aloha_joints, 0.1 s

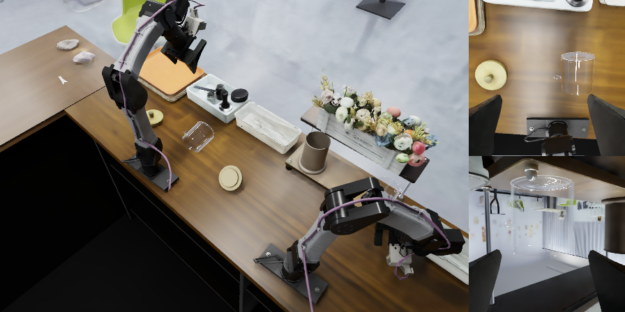R joints -51 101 66 -56 -46 90, 306 -454 127, 56 46 -69, -63 78 1, 86. L joints 12 85 111 -88 5 9, 271 356 311, 47 0 -88, 2 -100 1, 87. Camera -430 -443 1092, 49 40 -78, 63 -78 -1
[0.203, 1.490, 1.931, -1.535, 0.094, 0.163, 1.00, -0.890, 1.759, 1.157, -0.980, -0.809, 1.572, 0.99]

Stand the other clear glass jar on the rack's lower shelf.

[0.203, 1.490, 1.931, -1.535, 0.094, 0.163, 1.00, -0.925, 1.756, 1.162, -1.060, -0.998, 1.028, 1.00]
